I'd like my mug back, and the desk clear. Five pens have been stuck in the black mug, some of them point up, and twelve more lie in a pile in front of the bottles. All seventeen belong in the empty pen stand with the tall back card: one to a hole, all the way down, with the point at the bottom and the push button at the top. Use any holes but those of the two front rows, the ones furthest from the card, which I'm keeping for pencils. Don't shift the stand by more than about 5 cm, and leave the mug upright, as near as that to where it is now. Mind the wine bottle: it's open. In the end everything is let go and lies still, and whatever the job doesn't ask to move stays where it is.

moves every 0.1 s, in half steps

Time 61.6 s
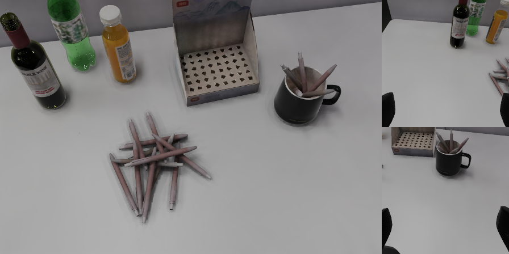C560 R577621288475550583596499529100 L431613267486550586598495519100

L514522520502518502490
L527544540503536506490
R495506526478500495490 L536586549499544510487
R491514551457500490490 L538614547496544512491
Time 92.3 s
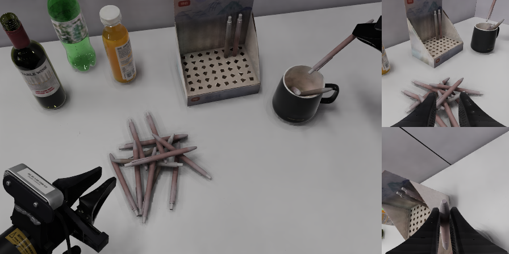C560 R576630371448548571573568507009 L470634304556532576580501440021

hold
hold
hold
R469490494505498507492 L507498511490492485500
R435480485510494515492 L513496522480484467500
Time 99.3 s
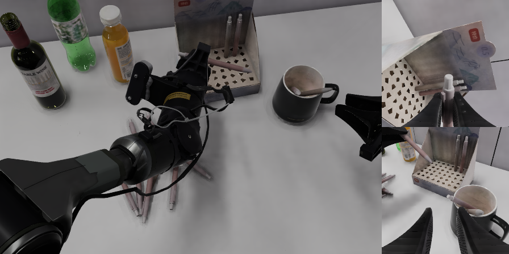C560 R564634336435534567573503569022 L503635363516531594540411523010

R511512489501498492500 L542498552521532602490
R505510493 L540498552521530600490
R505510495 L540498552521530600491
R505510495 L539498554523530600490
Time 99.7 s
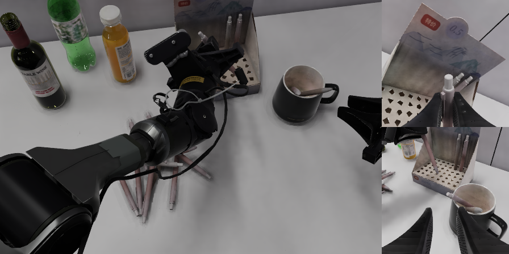C560 R564634336434535567572501570022 L510635371518529594585447501010

R505512495 L537500555523530600490
R503510496 L535502559522526592490
R503508496 L532502563521522583490
R502506498 L521506567513514552491
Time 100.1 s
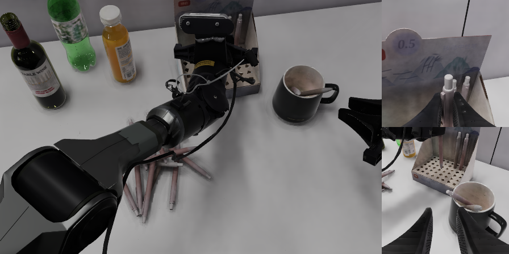C560 R565635335435535567572501570022 L516636381519527595598496481010

R502506498 L511510568507506525491
R500504500 L505510555501502506491
L501508542
L501502524
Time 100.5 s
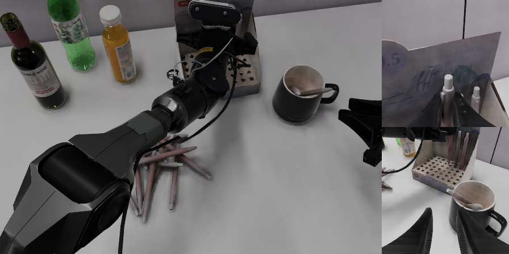C560 R565635335435535567572501570022 L517638389519527595598504480010

L503496510
L508494503
L508494501
L508494501
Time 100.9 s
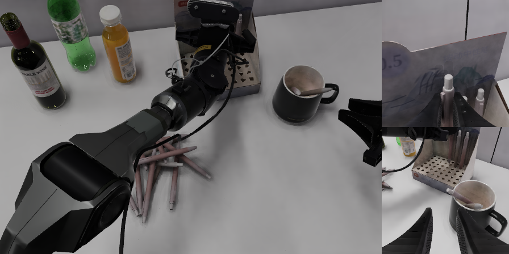C560 R565635335435536567572501570022 L516638390519527595598504480010

L508494501
L506494501
L504496499
L504500499
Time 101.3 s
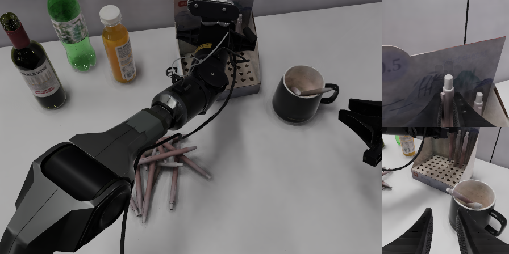C560 R565635335435536567572501569022 L517638391519526595598503480010

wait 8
L500502498
L503504496
L503508496
L500510498
L498514500
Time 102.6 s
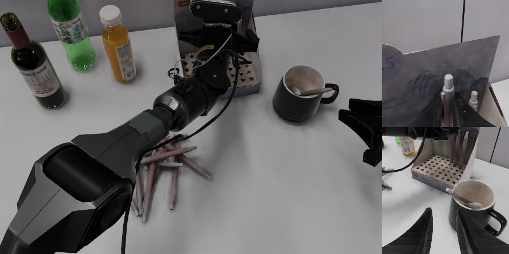C560 R565635335435536567572501569022 L518638390520526594598502479010

L496516499
L496516499
L494516499
L494516499
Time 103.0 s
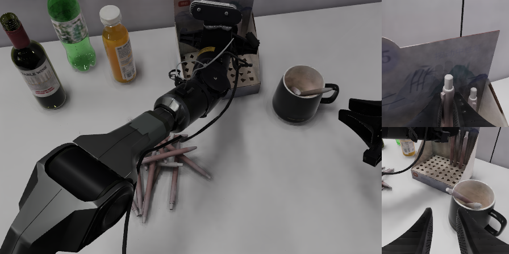C560 R565635335435536567572501569022 L518639390520526594598502478010

L494518499
L492516499
L492516499
L492516499
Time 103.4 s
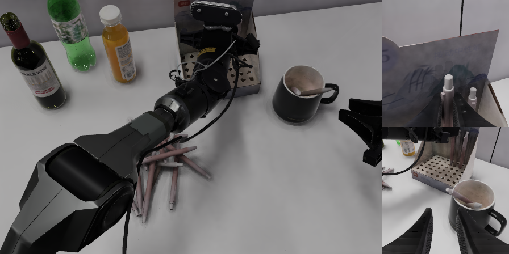C560 R565635335435536567572501569022 L519639390521525595598502478010

L492516499
L492516499
L492516499
L492516499
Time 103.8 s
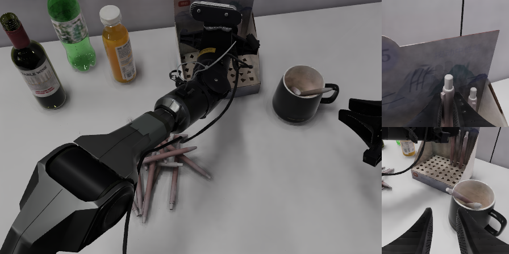C560 R565635335435536567572501569022 L518639390520525595598502479010

L492514499
L494514499
L494514499
L496512499
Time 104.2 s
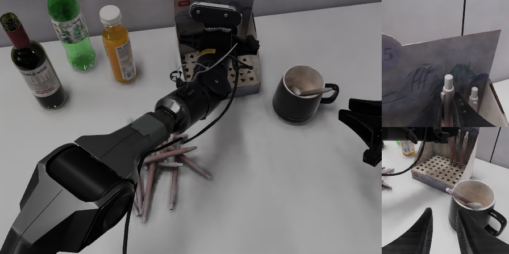C560 R565635335435536567572501569022 L518640390519525595598502480010

L496512499
L498510500
L500508500
L504486503
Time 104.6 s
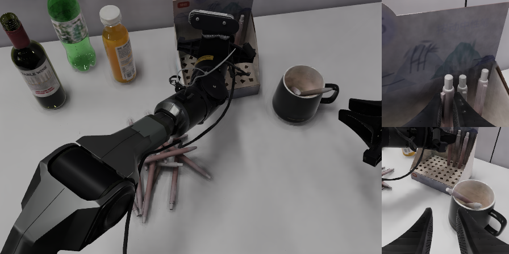C560 R565635335435536567572501569022 L517645389519528594598504479010

L504472503505500495491
L504472503505500495491
L504474503504500497491
L504482503
L504492503
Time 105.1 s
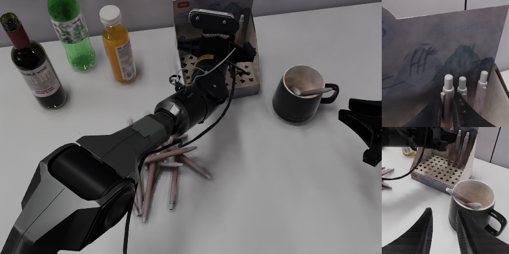C560 R565635335435536567572501569022 L517644390519528594598503479010

L502504502
L502512502
L500520500
L500528500
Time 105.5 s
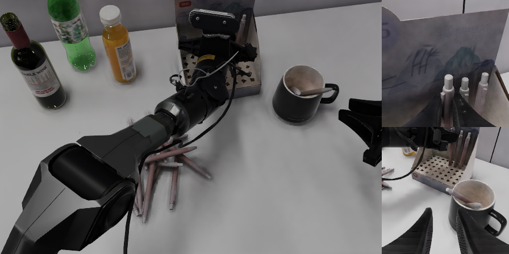C560 R565635335435536567572501569022 L518644390520526594598502479010

L498526500500498500514
L496524499500498500508
L496518499
L496516499
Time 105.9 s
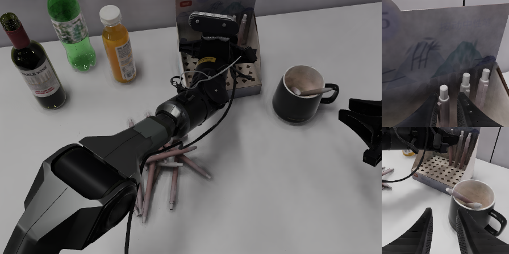C560 R565635335435536567572501569022 L518645390520526594598501479018

L496516499
L494516499
L496516499
L494510483
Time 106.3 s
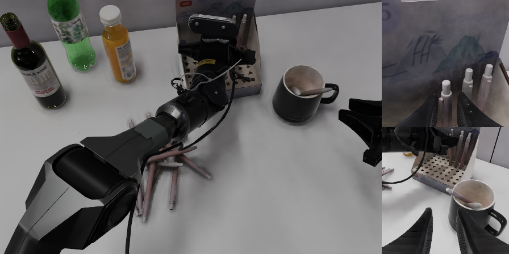C560 R565635335435536567572501569022 L517647390519526595598502479018

L492504467
L479492427499506506500
L469470397501514510500
L454458375502524514500
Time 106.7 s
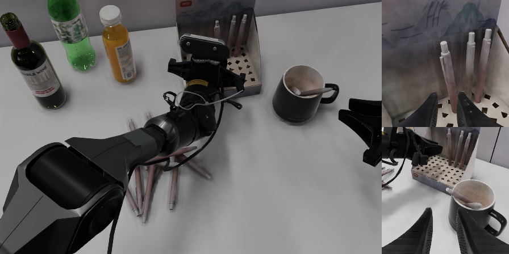C560 R565635335435536567572501569022 L512650377521531593597508475018

L440454369502528514500
L431458366501532510500
L423462367501532506500
L418464368500530502500
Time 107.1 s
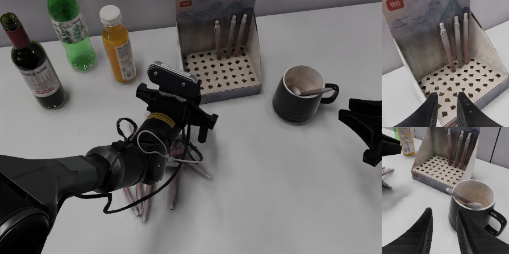C560 R565635335435536567572501569022 L500645353535535587590514458018

L418464368498528498500
L420466369497526492500
L421466367495526489500
L423468367496522487500
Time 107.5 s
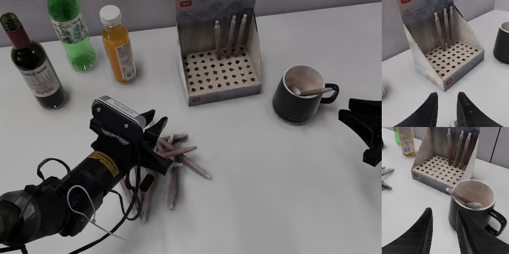C560 R565635335435536567572501569022 L486640331549537579583509445018

L423470367496518487500
R488518513525506479500 L431474380498512488500
R488522515527508475500 L459482424499506490500
R483534522545512464500 L464484435501504492500
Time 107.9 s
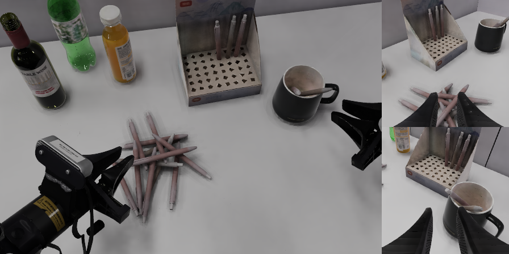C560 R563638336439534572573488567022 L475636313556535575580503440018

R491530521538512469500 L477484461
R489534525546508443500 L473486458
R484532530550506424500 L473488456503498496500
R477528539541504435500 L475490460
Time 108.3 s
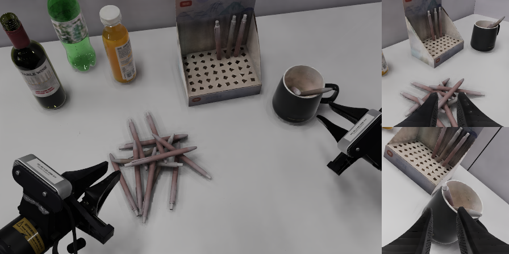C560 R560644340452533581565451558022 L471635306557534575580502439018

R482528546524504457500 L480492467
R489512535512502483500 L488492484
R491492525511500495500 L495492493
R492484513508500501500 L498494498
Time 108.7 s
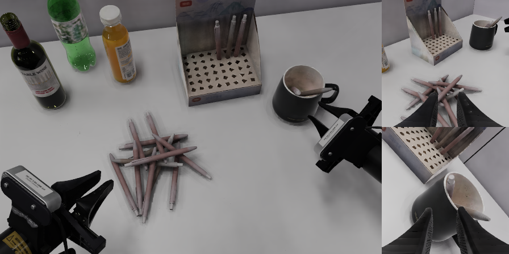C560 R559649344458536583558440555022 L469634303557533575580502439018

R492482511508500501500 L498494500
R495482509508500503500 L498496500
R497482510508498503500 L498496502
R497486508506498503500
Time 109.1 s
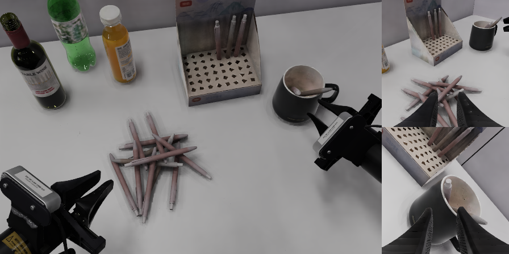C560 R558648344458534584558439554022 L469634303557533575580502439018

R497490506
R498496502
hold
hold
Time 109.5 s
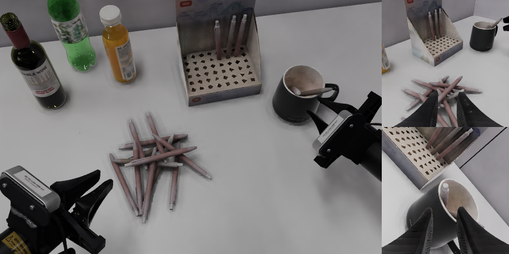C560 R558647345457533584558439554022 L469634303556533576580501440018

hold
hold
hold
hold
R491504523495482489500
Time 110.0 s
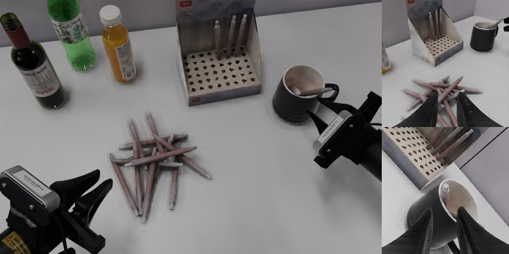C560 R558647345456533584557438554022 L469633303556533576580501440018

R480510546491464479500
R473522549489462476500
R473534537487470478500
R479534523490486485500
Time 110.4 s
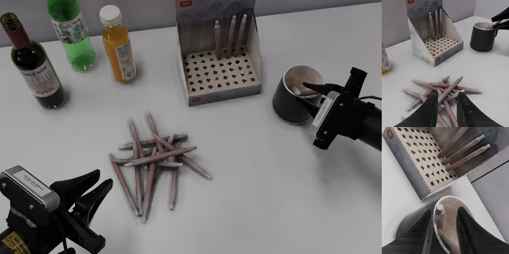C560 R553648354445539574540435565022 L469633303556533576580501440018

R486528518493496491500
R491522509495500495500
R496516503
R500510502
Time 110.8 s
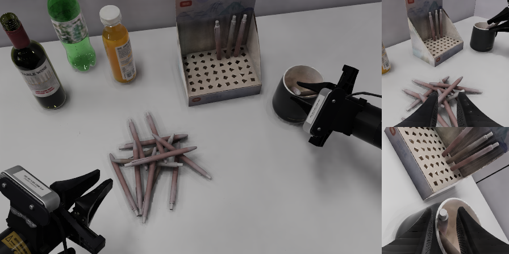C560 R552650355444541572538436566022 L469633303556533576580501440018

R502508500
R502508500
R502508500498500498478
R500506500500500498478
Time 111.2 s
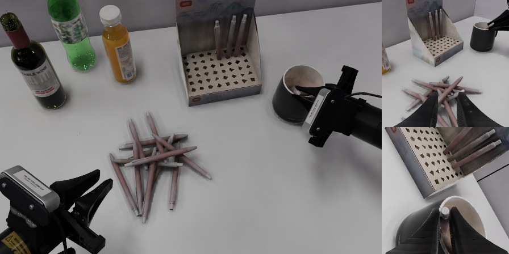C560 R552651355445542572538436567009 L469633303556533576580501440018

R500502500500500500492
R500502500500500500492
R500502498500500500492
R496482487
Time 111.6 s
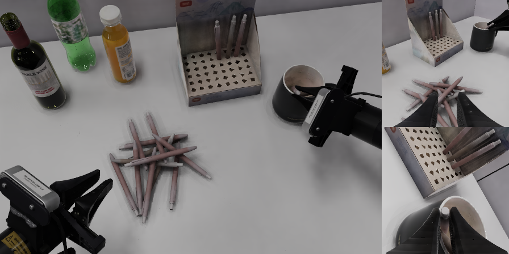C560 R552651355445542572538436567009 L469633303556533576580501440018

R491464477
R486432456498498500492
R480408439496498503492
R477392430
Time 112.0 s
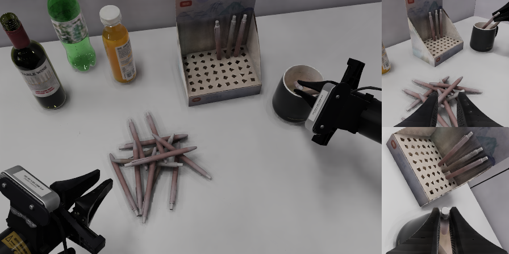C560 R549639350445542572537435566009 L469633303556533576580501440018

R477388428496500501492
R488428450
R497462475
R501486494
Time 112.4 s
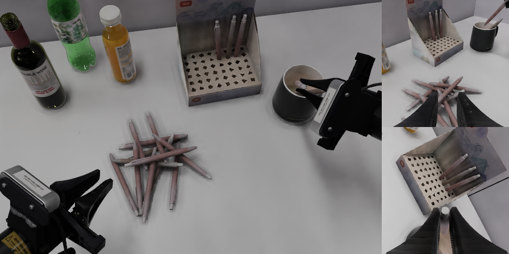C560 R547628343445544571536436568009 L469633303556533576580501440018

R502490498
R502488500
R502488500
R500490500
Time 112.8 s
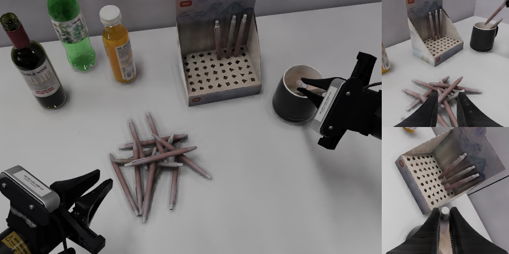C560 R547628343445543571537436567009 L469633303556533576580501440018

R500494500
hold
hold
hold
R481478520493512509492
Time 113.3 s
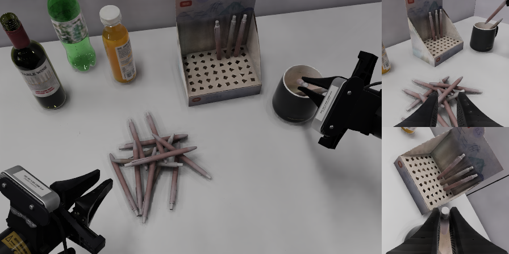C560 R547627343445543572537436567009 L469633303556533576580501440018

R465456540487524519492
R438452577470546532492
R420466602454562542492
R415512608442574543492
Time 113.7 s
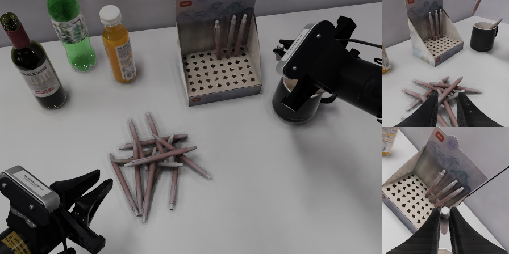C560 R535618355456545577562454563009 L469633303556533576580501440018

R446530572454554530492
R450552570454560526492
R443562579454568528492
R430570592449584538492
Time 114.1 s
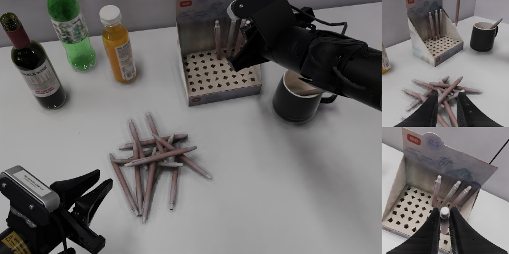C560 R525624369475558577588481543009 L469633303556533576580501440018

R438570591457580539492
R450566588465574536492
R470552577479548521492
R483542568489526511492
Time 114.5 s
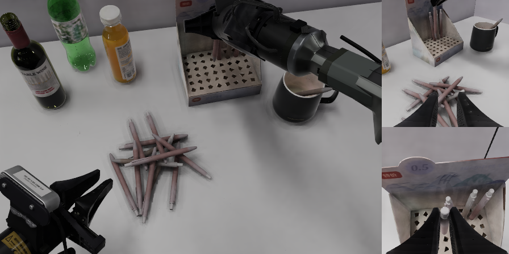C560 R515633383491568573600503509009 L469633303556533576580501440018

R494532550494508501492
R501524540
R505518523
R507514511
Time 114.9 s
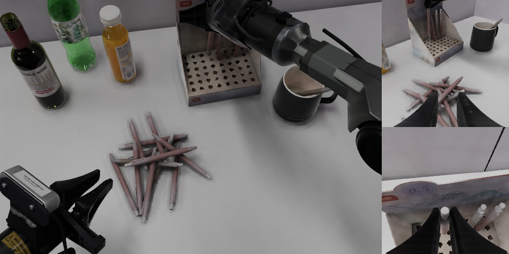C560 R514635388492568573600505506009 L469633303556533576580501440018

R507514505
R507514505
R507514505
R508514503
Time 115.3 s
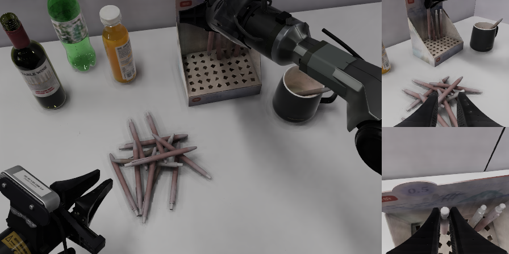C560 R514636388492569572600504507009 L469633303556533576580501440018

R506510503
R504508501
R502504500
hold
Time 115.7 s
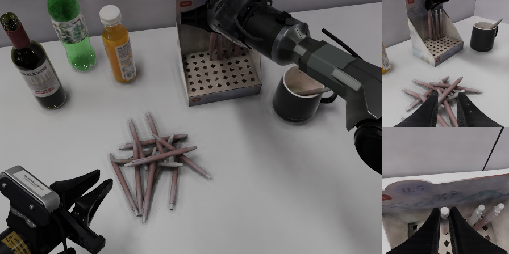C560 R515637389493569572600503507009 L469633303556533576580501440018

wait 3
R502504500
R506506501
R504510501
R502512500
R498512500
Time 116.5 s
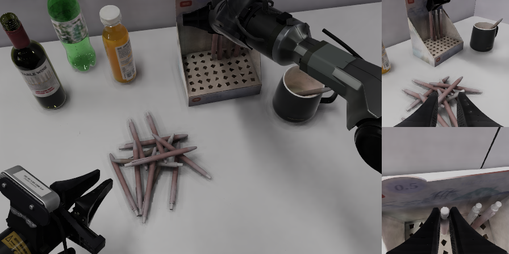C560 R516638389494570571600503506009 L469633303556533576580501440018

R498512500
R496514501
R496514501
R496514501
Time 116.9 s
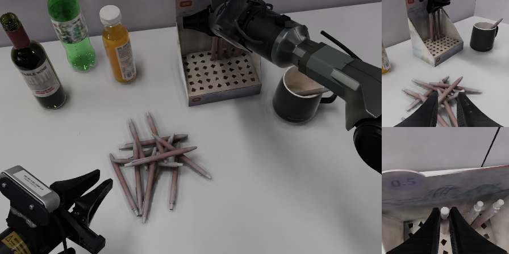C560 R516640389494570571600503506009 L469633303556533576580501440018

R496514499
R496514499
R496514501
R496510501
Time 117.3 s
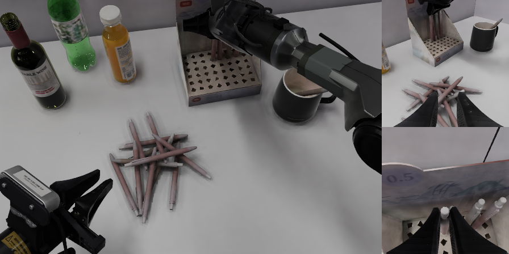C560 R516641389494570571600503506009 L469633303556533576580501440018

R496508499
R498506500
R498504500
hold
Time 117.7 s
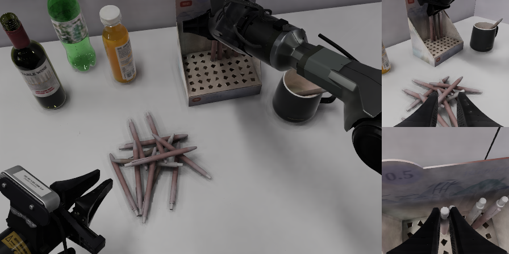C560 R516642389493570571600503506009 L469633303556533576580501440018

hold
hold
hold
hold
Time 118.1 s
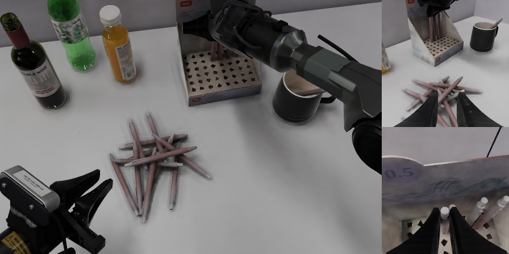C560 R516642389493569572600503507009 L469633303556533576580501440018

hold
hold
R498506500
R498514500
R498520500
